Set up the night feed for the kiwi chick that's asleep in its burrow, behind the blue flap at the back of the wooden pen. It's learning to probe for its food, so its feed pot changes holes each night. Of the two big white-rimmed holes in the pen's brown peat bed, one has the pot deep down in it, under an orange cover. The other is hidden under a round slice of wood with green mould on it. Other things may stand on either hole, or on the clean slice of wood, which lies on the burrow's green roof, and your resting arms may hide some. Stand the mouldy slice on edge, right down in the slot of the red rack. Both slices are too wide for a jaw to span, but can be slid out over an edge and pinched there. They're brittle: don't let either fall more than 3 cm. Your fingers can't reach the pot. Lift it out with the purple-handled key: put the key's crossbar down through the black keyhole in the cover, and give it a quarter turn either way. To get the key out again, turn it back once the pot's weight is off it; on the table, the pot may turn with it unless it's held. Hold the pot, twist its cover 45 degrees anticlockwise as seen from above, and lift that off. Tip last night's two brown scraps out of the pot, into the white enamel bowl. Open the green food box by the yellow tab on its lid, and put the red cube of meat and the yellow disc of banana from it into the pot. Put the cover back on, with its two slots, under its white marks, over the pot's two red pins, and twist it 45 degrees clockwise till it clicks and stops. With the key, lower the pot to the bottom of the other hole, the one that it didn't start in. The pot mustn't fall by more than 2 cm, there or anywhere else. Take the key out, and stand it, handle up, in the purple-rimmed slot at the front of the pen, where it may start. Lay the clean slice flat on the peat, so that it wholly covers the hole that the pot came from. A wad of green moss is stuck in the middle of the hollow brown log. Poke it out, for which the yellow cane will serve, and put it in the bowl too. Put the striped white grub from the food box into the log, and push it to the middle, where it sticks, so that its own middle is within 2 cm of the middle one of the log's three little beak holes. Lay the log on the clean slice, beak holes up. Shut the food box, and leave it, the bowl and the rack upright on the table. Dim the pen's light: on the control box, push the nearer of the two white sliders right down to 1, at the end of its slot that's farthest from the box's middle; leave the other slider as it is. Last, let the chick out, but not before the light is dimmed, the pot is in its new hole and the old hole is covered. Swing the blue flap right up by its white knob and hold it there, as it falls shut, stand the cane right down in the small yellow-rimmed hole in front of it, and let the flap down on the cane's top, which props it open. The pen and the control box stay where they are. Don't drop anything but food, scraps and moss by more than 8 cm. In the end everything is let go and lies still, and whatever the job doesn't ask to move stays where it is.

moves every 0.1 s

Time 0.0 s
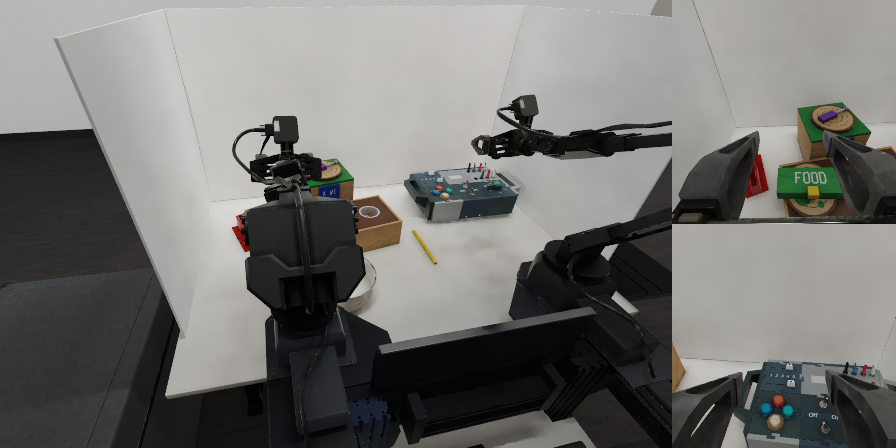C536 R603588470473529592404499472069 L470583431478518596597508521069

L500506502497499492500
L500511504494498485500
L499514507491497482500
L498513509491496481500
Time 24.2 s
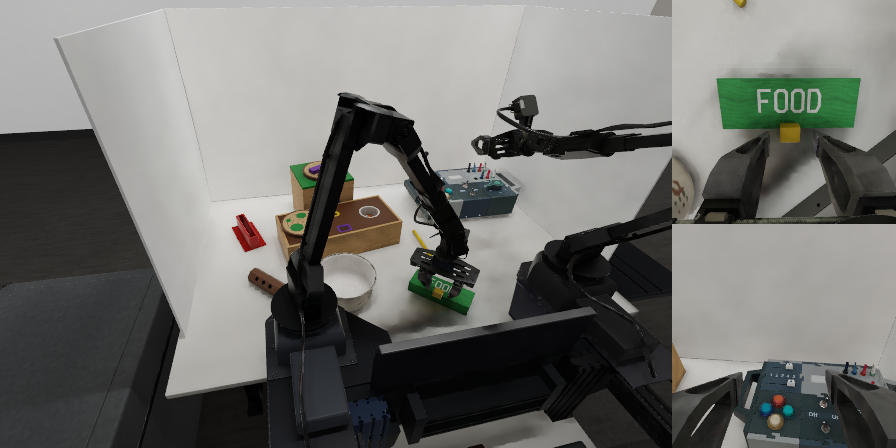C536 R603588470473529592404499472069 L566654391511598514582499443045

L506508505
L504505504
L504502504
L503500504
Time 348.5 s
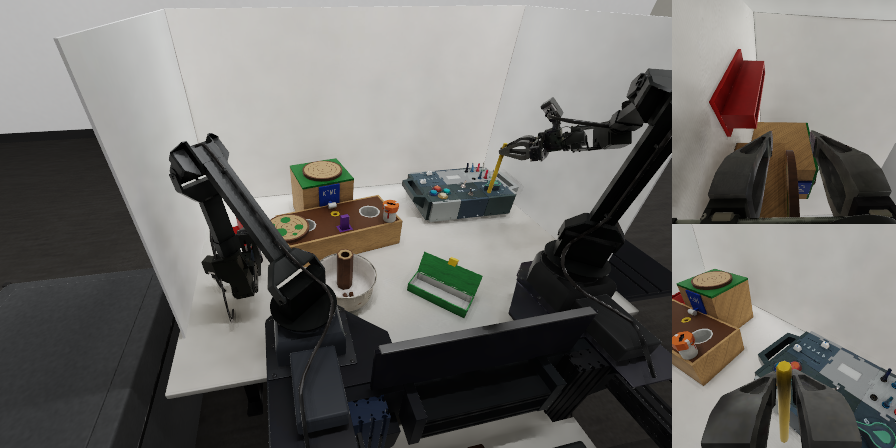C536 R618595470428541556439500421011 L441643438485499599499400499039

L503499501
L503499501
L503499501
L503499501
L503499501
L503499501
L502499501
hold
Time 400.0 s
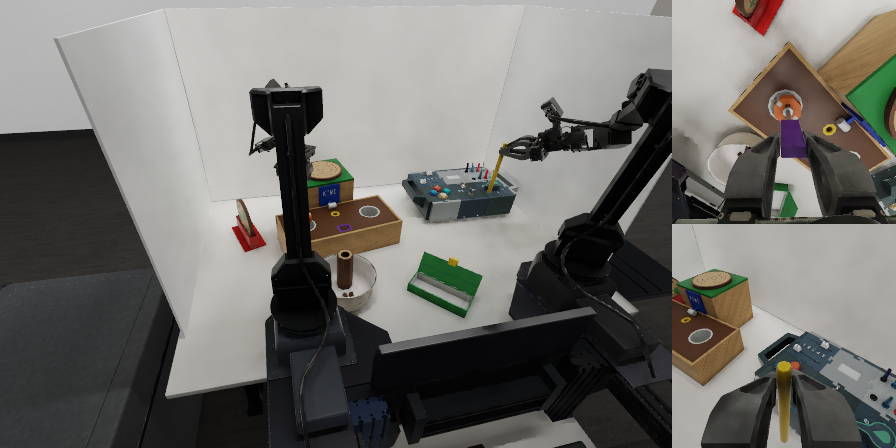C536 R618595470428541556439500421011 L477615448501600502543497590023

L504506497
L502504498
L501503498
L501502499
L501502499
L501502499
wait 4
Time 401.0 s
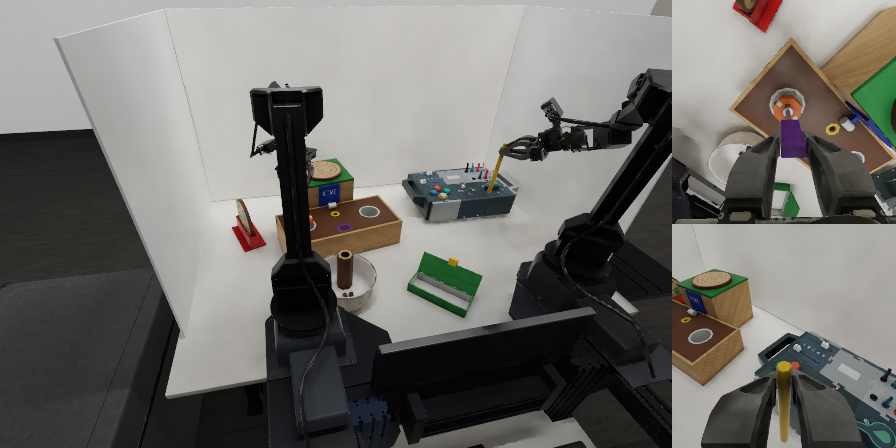C536 R618595470428541556439500421011 L478616447501600501544499590023

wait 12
L500504500
L501509500
L501511501
L501512501
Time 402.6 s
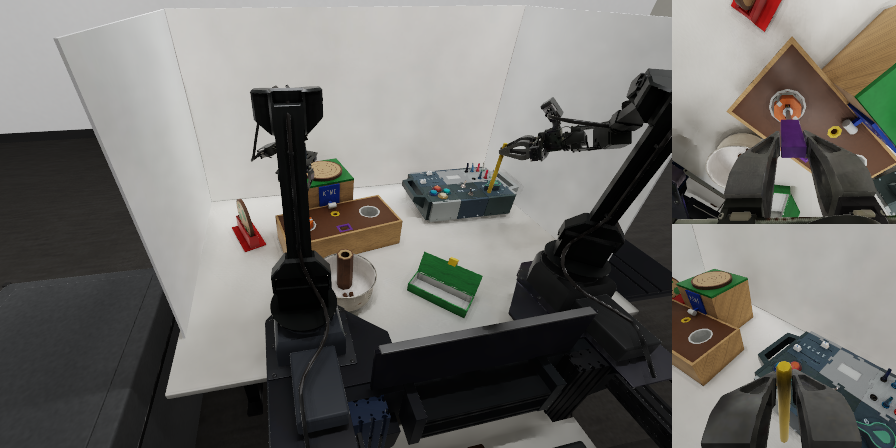C536 R618595470428541556439500421011 L478619447501600501544499590023

L501515500
L501517500
L501517500
L500515500
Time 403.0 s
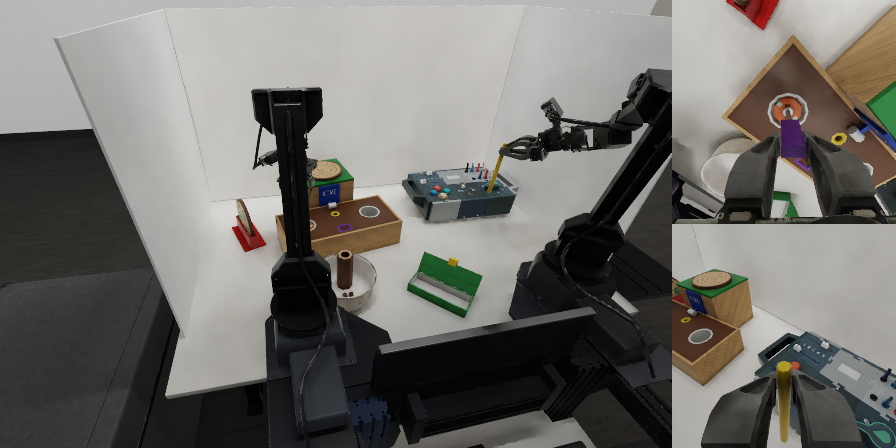C536 R618595470428541556439500421011 L478625447501600501544499590023

L501512500
L500507500
L500506500
L501507500
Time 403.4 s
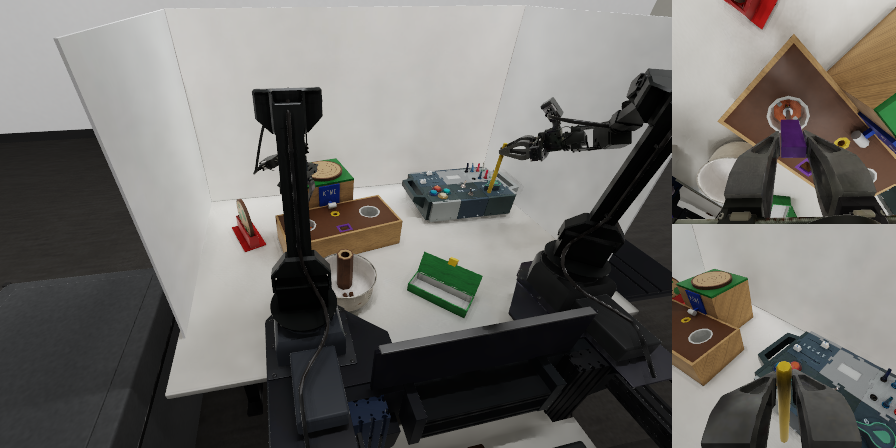C536 R618595470428541556439500421011 L478628447501600501544499590023

L501508500
L501508500
L501507500
L501504500
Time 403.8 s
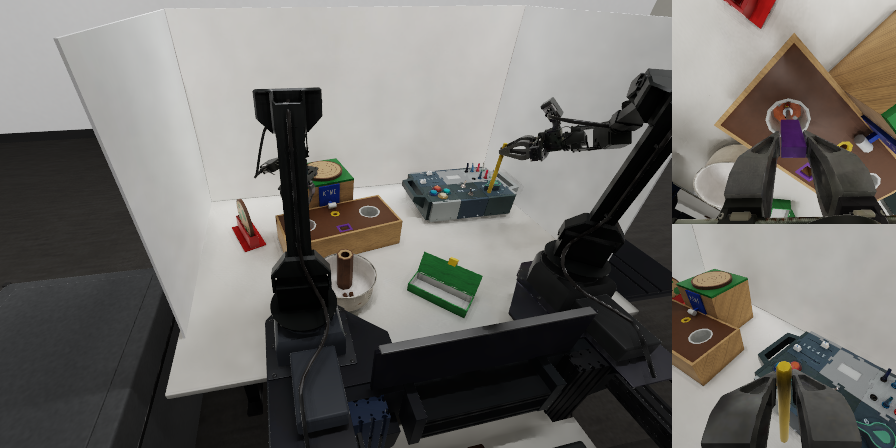C536 R618595470428541556439500421011 L478630447501600501544499590023

hold
hold
hold
L500500499500508500490
L500500500500517500490
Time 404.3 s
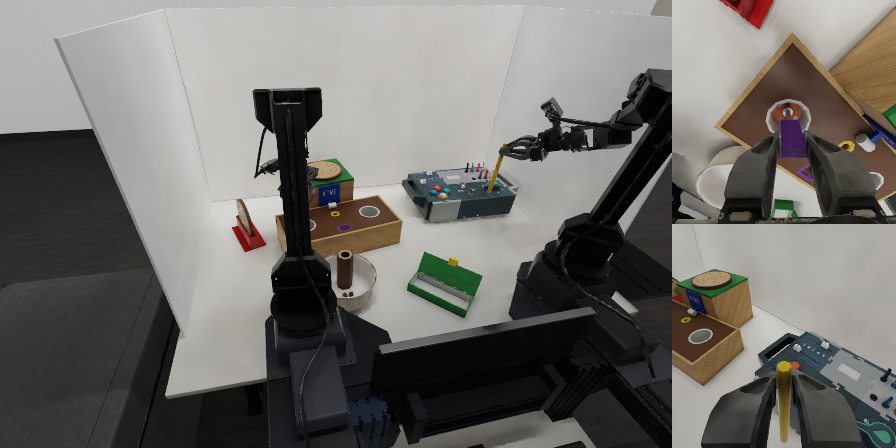C536 R618595470428541556439500421011 L478630447501600501549499587023

L501500501500522500490
L502500500500523500490
L501500500500523500490
L501500501500523500490
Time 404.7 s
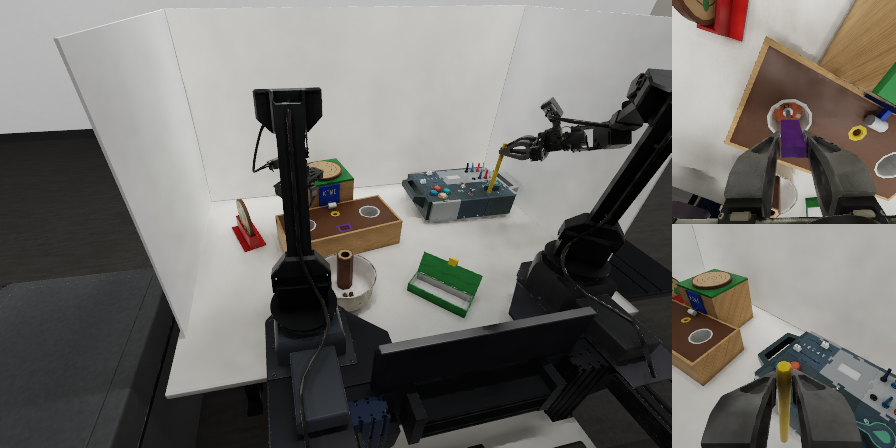C536 R618595470428541556439500421011 L478630447501600501571499570023

L502500501500523500490
L502500501500523500490
L501500502500523500490
L502500502500523500490
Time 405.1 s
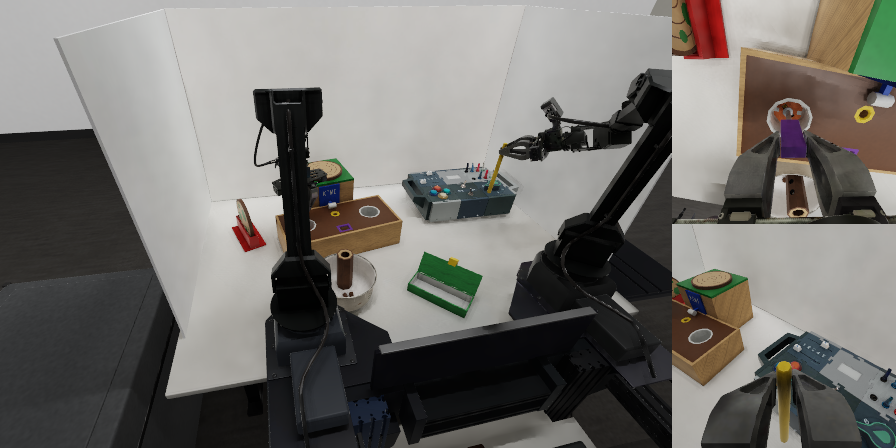C536 R618595470428541556439500421011 L478630447501600501588499547023

L502500502501523500490
L502500502501523500490
L502500501500523500490
L502500501500523500490
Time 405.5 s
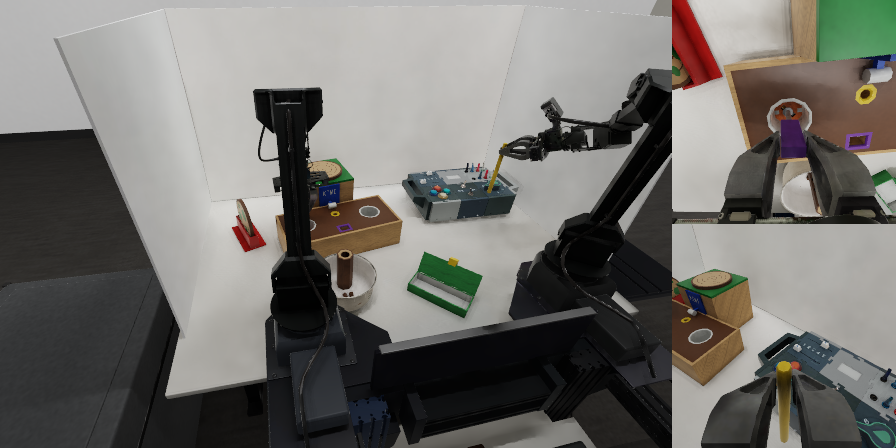C536 R618595470428541556439500421011 L479630447501600501598499520023

L502500501500523500490
L502500501500523500490
L502500501500523500490
L502500501500523500490
